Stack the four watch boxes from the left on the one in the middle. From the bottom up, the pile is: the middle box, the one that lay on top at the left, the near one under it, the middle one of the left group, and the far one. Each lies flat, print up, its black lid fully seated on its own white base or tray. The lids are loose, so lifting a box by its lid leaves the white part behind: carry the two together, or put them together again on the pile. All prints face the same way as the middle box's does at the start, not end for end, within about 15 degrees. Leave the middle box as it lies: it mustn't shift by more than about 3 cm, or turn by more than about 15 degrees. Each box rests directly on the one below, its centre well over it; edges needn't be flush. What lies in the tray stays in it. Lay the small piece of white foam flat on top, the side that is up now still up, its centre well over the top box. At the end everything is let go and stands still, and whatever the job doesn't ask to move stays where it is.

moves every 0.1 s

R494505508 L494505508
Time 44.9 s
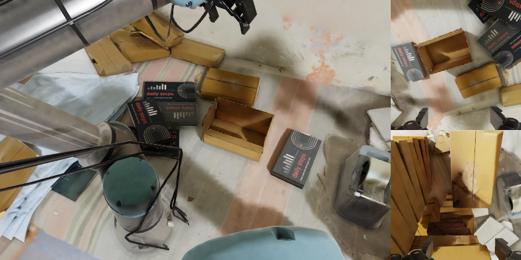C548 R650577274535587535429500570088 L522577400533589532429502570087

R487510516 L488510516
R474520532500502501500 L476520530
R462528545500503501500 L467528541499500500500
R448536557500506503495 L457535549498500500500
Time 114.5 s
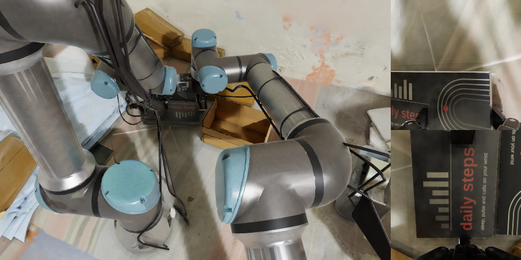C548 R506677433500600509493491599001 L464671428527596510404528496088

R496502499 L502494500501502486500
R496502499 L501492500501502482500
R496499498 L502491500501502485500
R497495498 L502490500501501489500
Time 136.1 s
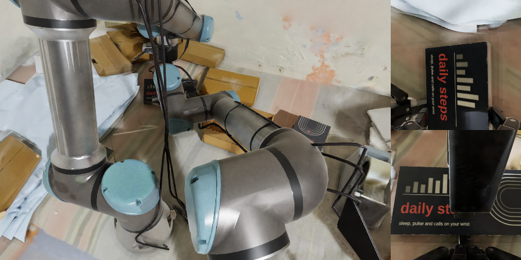C548 R476675440494583555600504506001 L474665455496598482494518598088

R502498496 L502488485
R502497494 L502494486
R502495492 L501498486
R502495493 L501503489
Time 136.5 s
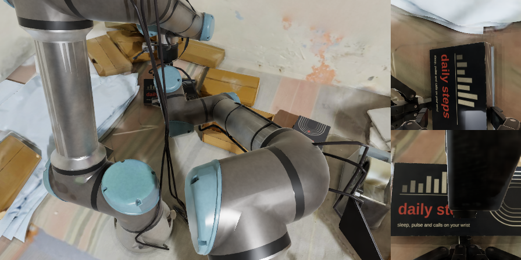C548 R476676438494583555600504506001 L474663452496598482494518598088

R502495494 L500506492
R502495497 L500505499
R501495499 L500504505
R501494500 L500503510
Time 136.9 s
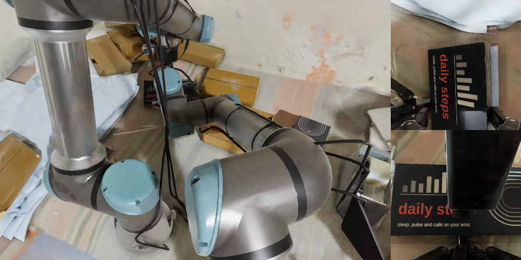C548 R476676437494583555600504506001 L474664451496598481494518598088

R501494501 L499502515
R501496500 L499505516
R501497500 L499509517
R501497500 L499513513
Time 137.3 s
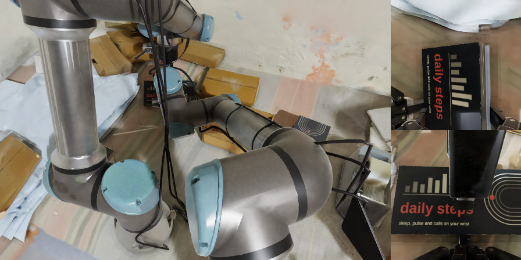C548 R476675437494583556600504506001 L474666455496598481494519598087

R501497500 L499517509
R501497500 L499515504
R501497501 L499512499
R501498502 L500508495
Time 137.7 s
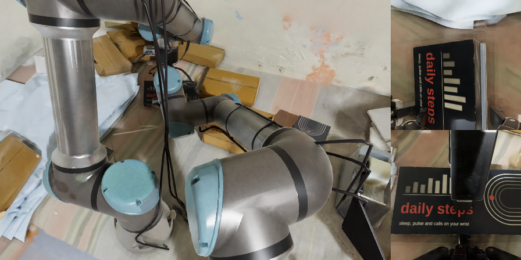C548 R476675437494583556600504506001 L474669456496598481494519598087

R501499503 L500505493
R501499504 L500503493
R500499506 L501501495
R501500506 L501499496
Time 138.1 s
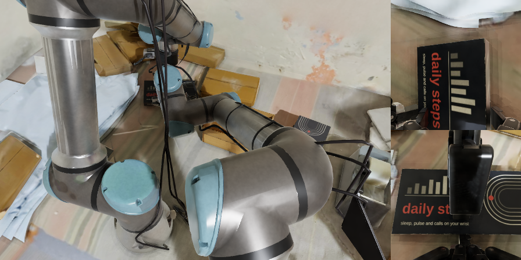C548 R476674438494583556600504506001 L474671454496598481494519598087

R500502506 L501499498
R501502505 L501496498494499499500
R501502504 L501494498488499499500
R501501503 L501491498481499498500
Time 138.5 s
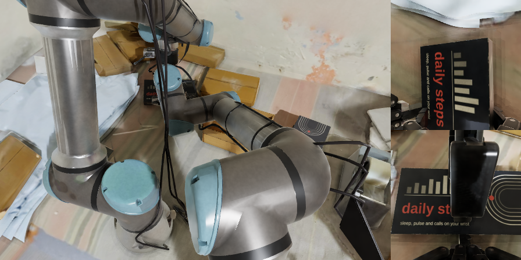C548 R476674439494583556600504506001 L474670454496598479494521598088

R501501502 L501491498476499498500
R501498501 L501490498480499498500
R502496501 L501489498486499499500
R502492500 L501488497491499499500
